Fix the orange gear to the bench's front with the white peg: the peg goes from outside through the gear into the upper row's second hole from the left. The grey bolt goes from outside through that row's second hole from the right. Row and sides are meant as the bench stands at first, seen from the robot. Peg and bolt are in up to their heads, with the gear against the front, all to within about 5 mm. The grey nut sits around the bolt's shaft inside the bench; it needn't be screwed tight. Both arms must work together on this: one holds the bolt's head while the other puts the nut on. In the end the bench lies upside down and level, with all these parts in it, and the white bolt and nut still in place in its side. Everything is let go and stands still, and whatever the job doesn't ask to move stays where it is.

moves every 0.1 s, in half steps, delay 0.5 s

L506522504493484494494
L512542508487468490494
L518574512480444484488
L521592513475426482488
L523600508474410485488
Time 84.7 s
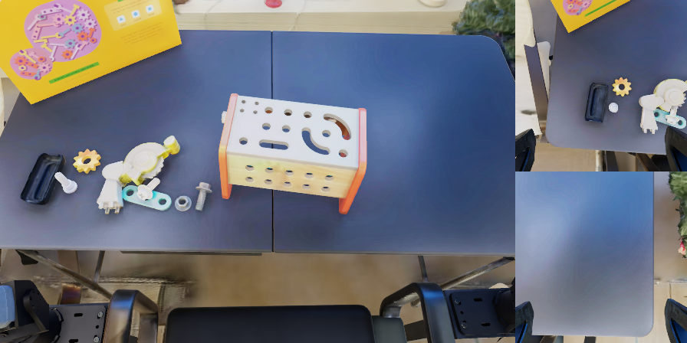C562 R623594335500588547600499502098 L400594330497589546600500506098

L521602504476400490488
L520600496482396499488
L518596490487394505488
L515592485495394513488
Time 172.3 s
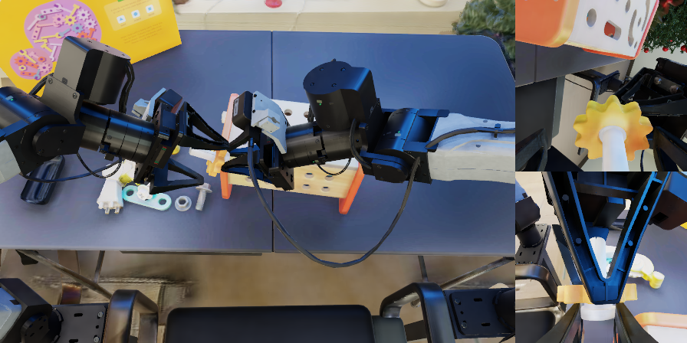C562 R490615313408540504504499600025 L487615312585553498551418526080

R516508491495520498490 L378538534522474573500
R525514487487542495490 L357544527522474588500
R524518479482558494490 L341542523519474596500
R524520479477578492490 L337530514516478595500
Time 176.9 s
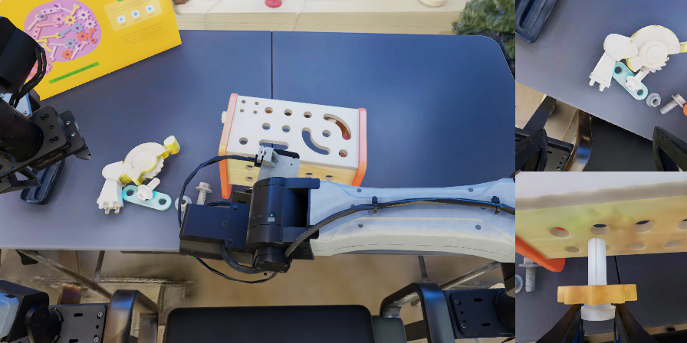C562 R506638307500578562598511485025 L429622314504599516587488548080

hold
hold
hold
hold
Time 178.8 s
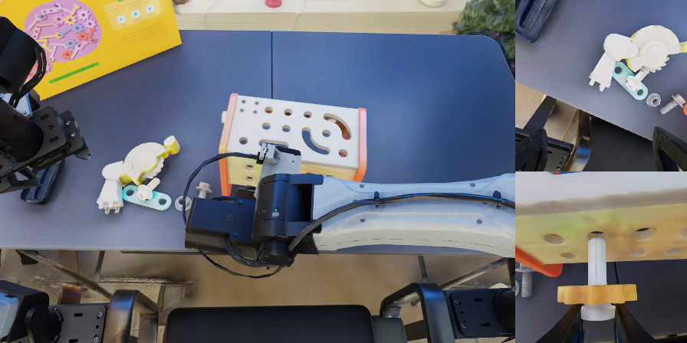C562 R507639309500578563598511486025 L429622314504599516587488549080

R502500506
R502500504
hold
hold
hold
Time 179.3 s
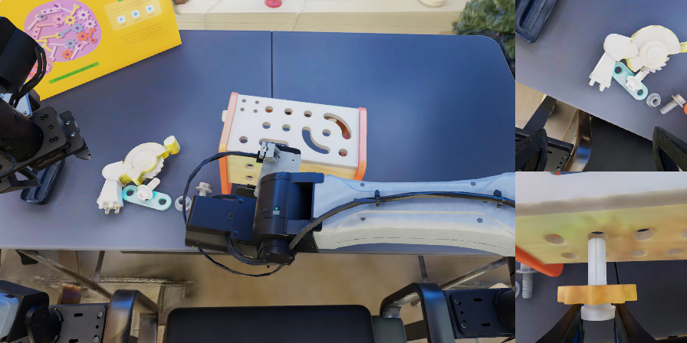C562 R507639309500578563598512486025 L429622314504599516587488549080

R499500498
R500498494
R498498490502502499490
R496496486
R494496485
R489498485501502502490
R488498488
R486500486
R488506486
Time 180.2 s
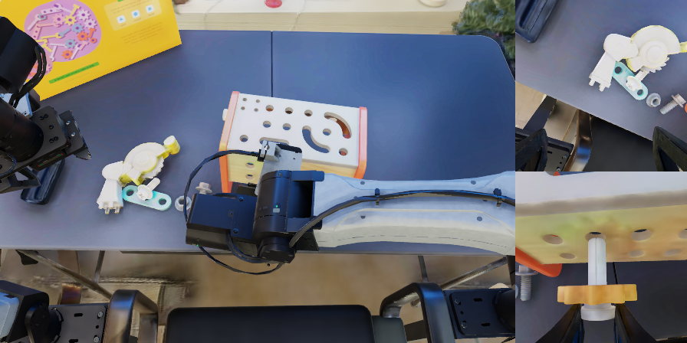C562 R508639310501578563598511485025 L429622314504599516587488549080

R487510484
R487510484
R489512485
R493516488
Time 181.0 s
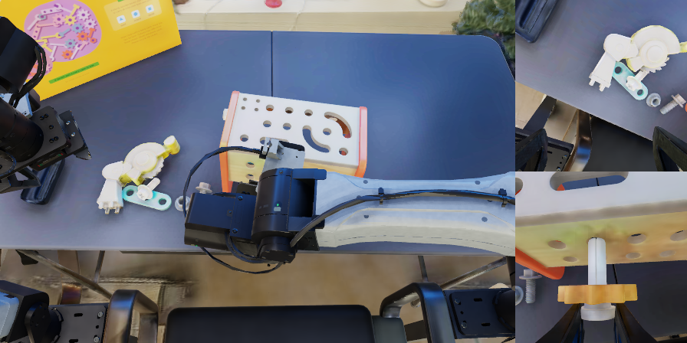C562 R507636309501577564598513484025 L429622314504599516587488549080

hold
hold
R500500500
R501502502
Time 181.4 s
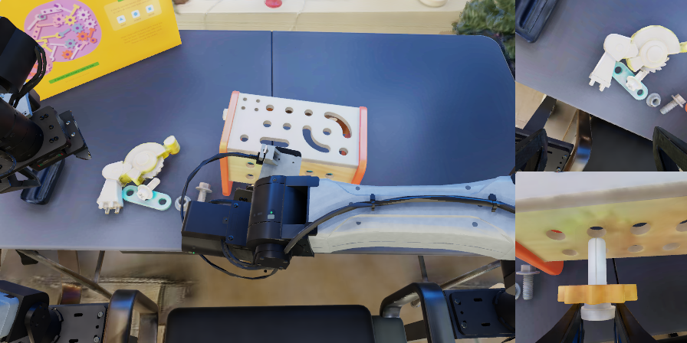C562 R507638308501577564598512484025 L429622314504599516587488549080

R502502504
R503502507
R505504511
R505504513
R506504515
R506506515
R509506516
R511506517
R512506514
R512506512
R511506511
R511504511
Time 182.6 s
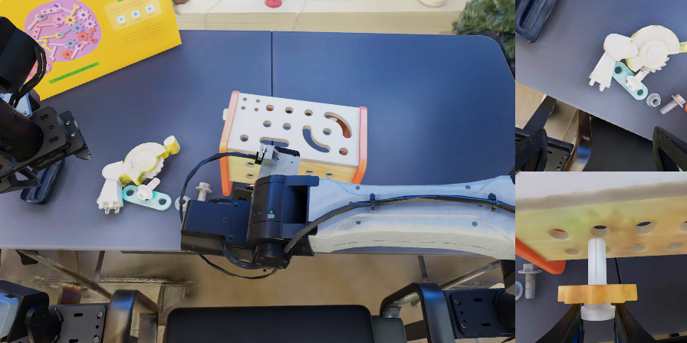C562 R506639309500577564598512484025 L429622314504599516587488549080

R511504511
R510500509
R507496506
R504492505
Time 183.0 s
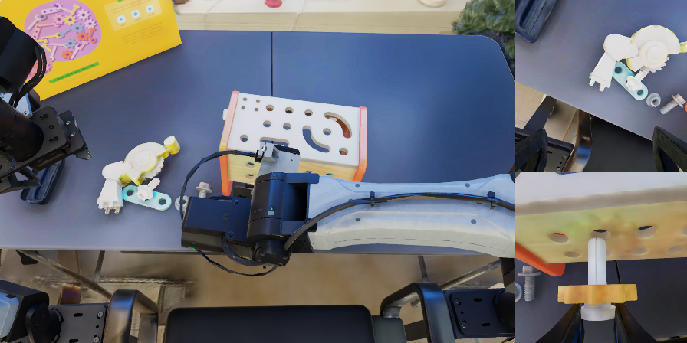C562 R506639309501577564598512484025 L429622314504599516587488549080

R502490506
R502488506
R502488506
R502490504
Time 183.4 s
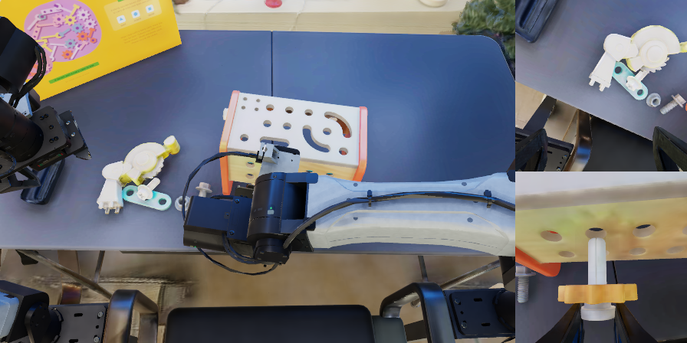C562 R507641310502578563598510485025 L429622314504599516587488549080

R501490502
R501494502
R500496500
hold
hold
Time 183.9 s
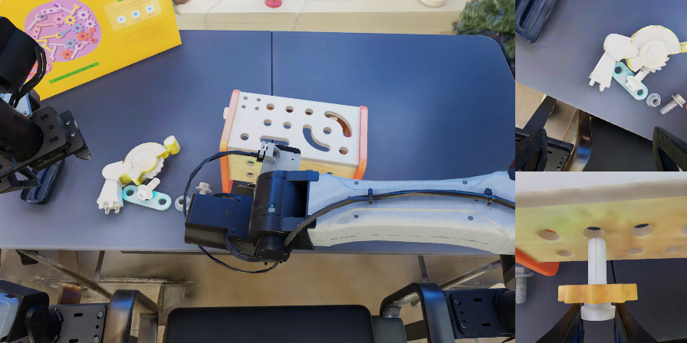C562 R507640310502578563598510485025 L429622314504599516587488549080

hold
R498496496
R498496494
R496496491
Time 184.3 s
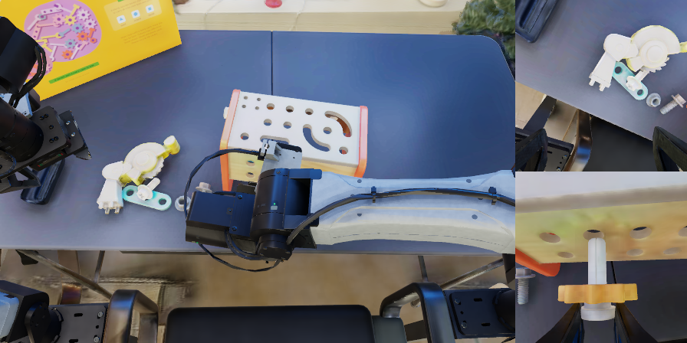C562 R508640311502578563598511484025 L429622314504599516587488549080

R495494487501502502490
R495494487
R493494488
R490494487
R490494487
R488496488
R488496488
R488496488
R490500487
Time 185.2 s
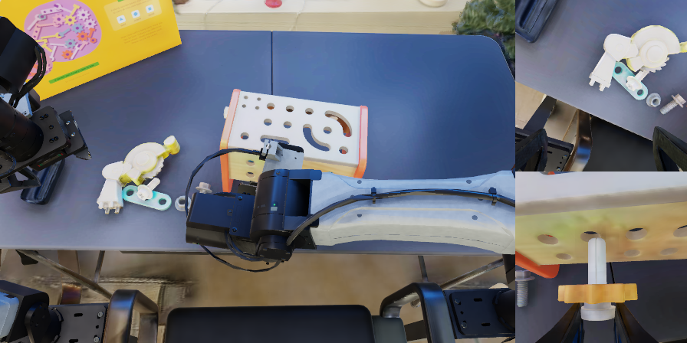C562 R508639311503577564598511483025 L429622314504599516587488549080

R494504490
R495508493
R497508497
R499510498
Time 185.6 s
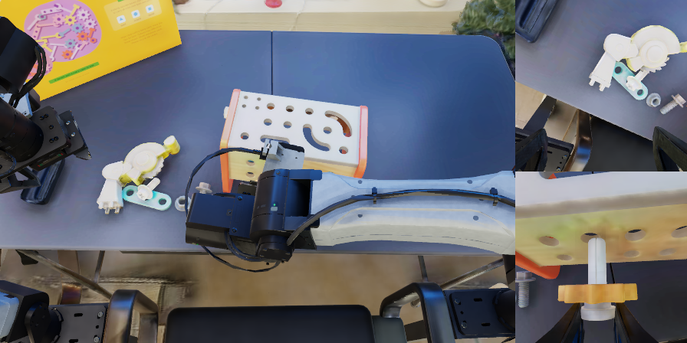C562 R508639310502577564598512483025 L429622314504599516587488549080

R501512497
R501512497
R501512497
R501512497
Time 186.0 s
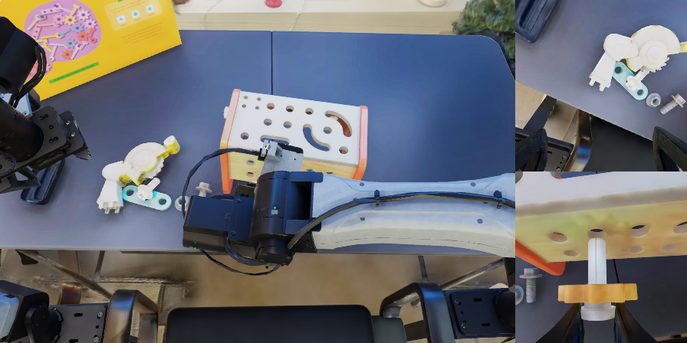C562 R507637309501577564598513483025 L429622314504599516587488549080

R500510500
R502510499
R500508500
hold
hold
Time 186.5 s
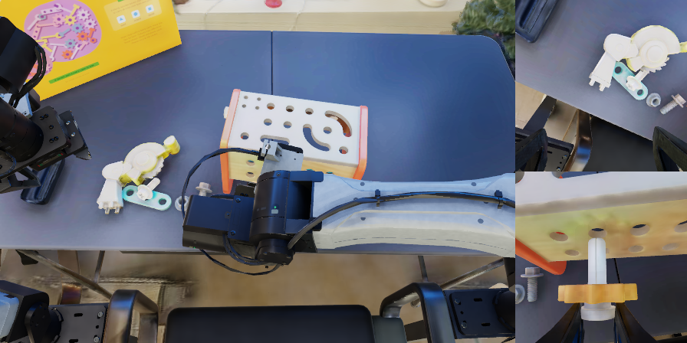C562 R507637309500577564598514483025 L429622314504599516587488549080

hold
hold
hold
R501500502
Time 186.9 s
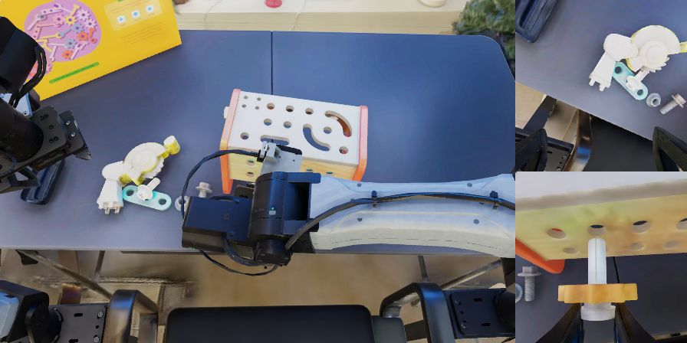C562 R507638309501577563598513483025 L429622314504599516587488549080

R502500504
R502502506
R503502507
R506502508
R505504511
R505504513
R506504515
R507504517
R508504518
R507502517
R505500513
R505498511
R504498509
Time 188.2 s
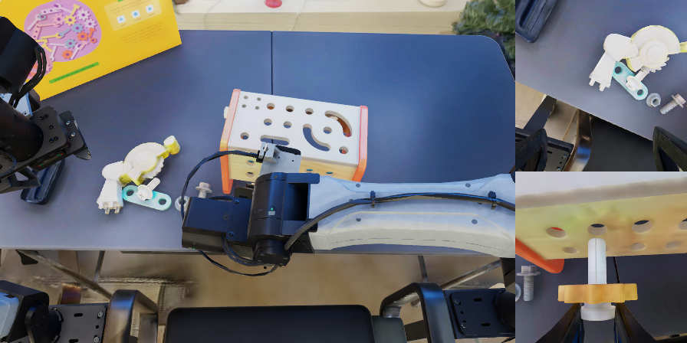C562 R507639309501577563598512484025 L429622314504599516587488549080

R504498509
R504498509
R504498509
R503496507
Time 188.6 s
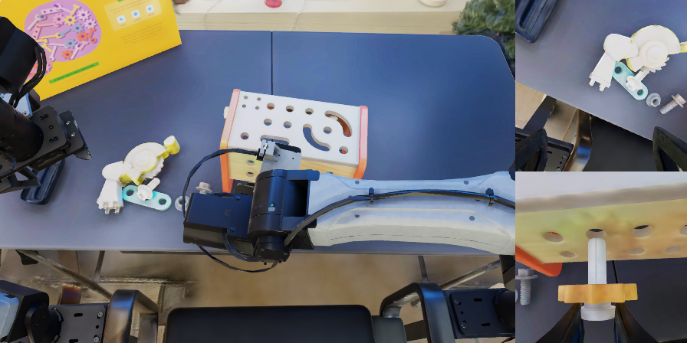C562 R507639310502577563598511484025 L429622314504599516587488549080

R505494507
R504492505
R502490506
R502490504
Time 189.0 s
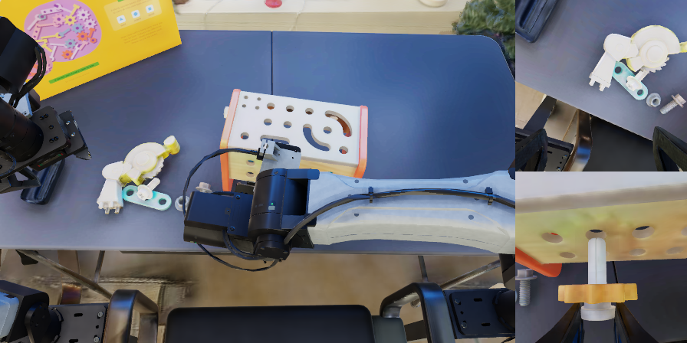C562 R507640311502578563598511484025 L429622314504599516587488549080

R502490504
R501490502
R501490502
R499488498
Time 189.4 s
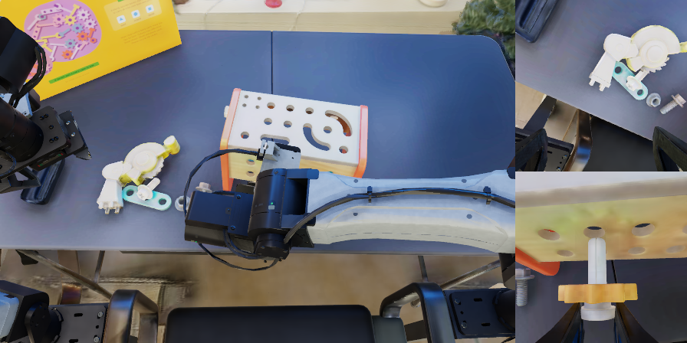C562 R507641311502578563598510484025 L429622314504599516587488549080

R498488496
R499488492503502501490
R495486489
R493486488
R488486486502502506490
R488488488
R487490490
R487492490
R487492490
R488492488
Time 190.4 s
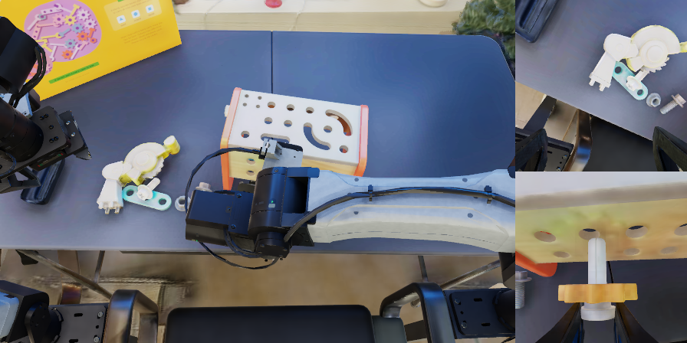C562 R508640311503578563598510483025 L429622314504599516587488549080

R489498489
R493504488
R495506493
R498506496
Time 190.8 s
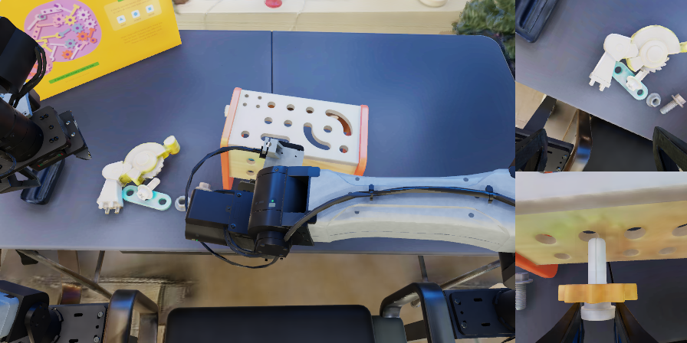C562 R508639311503577563598511482025 L429622314504599516587488549080

R499508498
R499508498
R499508498
R499508498
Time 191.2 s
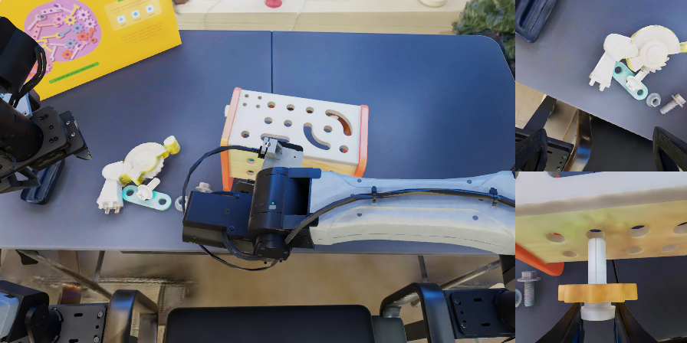C562 R507638310502577564598513482025 L429622314504599516587488549080

R500510500
R500508500
R500506500
hold
hold
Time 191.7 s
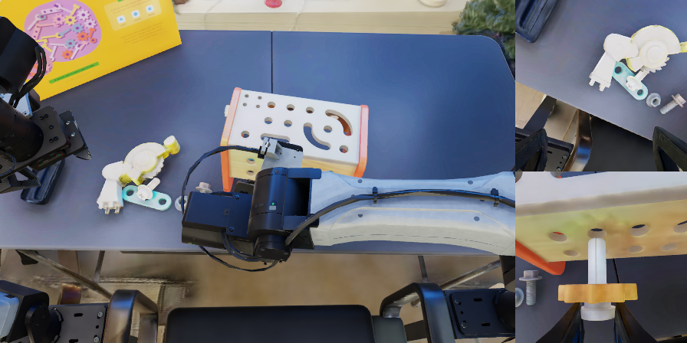C562 R507637310502577564597513482025 L429622314504599516587488549080

hold
hold
hold
R501502502
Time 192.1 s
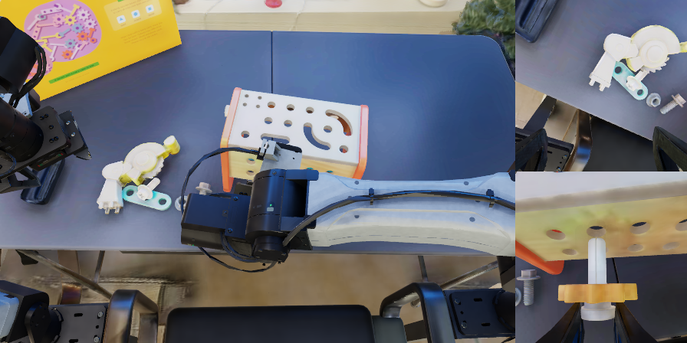C562 R507638310502577564598512482025 L429622314504599516587488549080

R502504506
R503504507
R505504511
R505506513
R504506514
R507506517
R507506517
R509506516
R509506511
R508506508
R508506508
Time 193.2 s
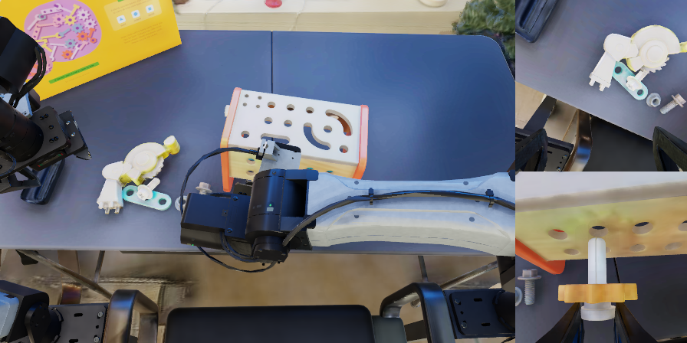C562 R506638310502577564598513483025 L429622314504599516587488549080

R508506508
R507504506
R503500503
hold
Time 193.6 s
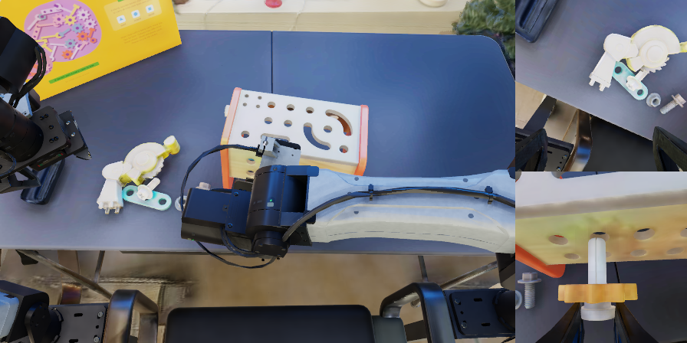C562 R507638311502577564598512483025 L429622314504599516587488549080

hold
hold
hold
hold
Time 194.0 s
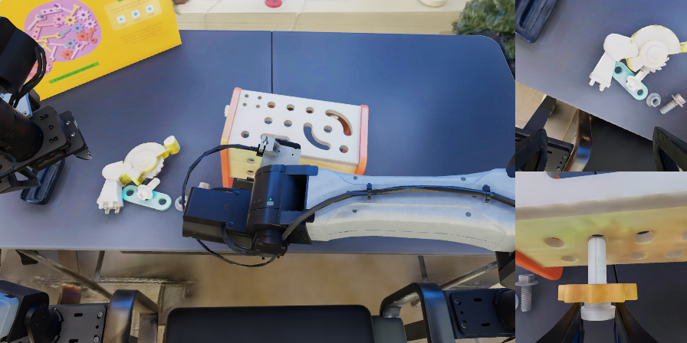C562 R507639312502577564598511483025 L429622314504599516587488549080

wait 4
R501498502496500500490
R501498508492500501490
R502498516488500503490
R503498523486500502490
R503498527486500502490
R501498523486498502490
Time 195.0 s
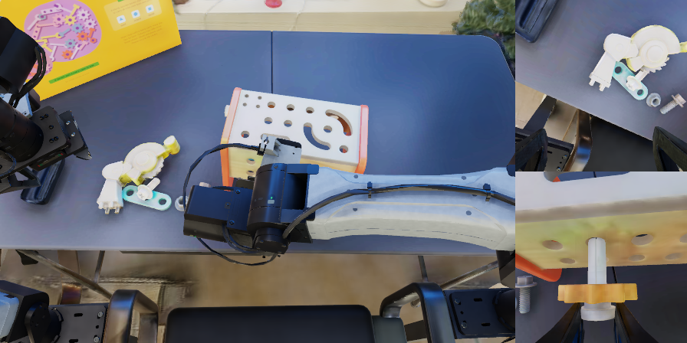C562 R507639313503577564598511483025 L429622314504599516587488549080

R498498516488498503490
R497498514490498502490
R497498514492498501490
R497500514492498501490
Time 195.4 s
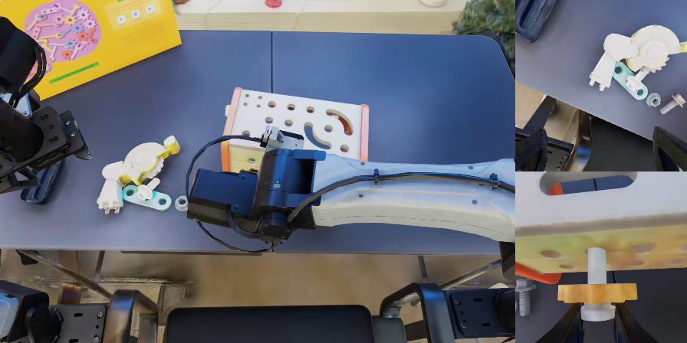C562 R508639315502580560598511481025 L429622314504599516587488549080

R496500512494498500490
R496500512
R496500510
R495500509498498501490
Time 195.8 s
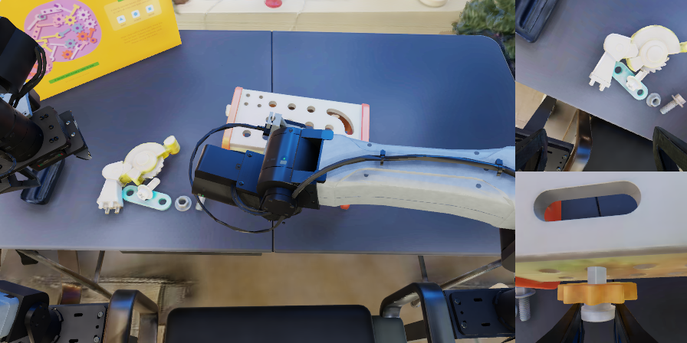C562 R509639318501583555597511481025 L429622314504599516587488549080

R494500507
R496500506
R495500504
R495500504
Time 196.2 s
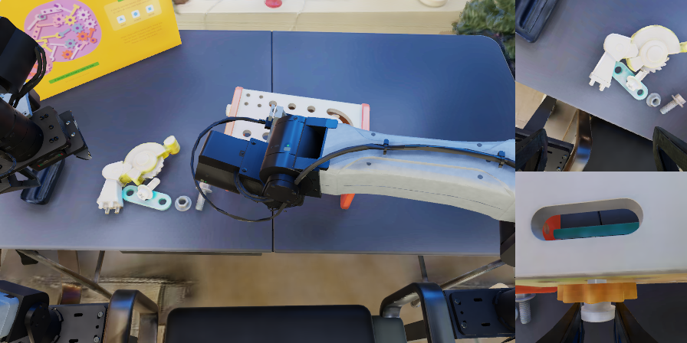C562 R510639320501585552597511480025 L429622314504599516587488549080

R495500504
R495500504
R495500504
R495500504
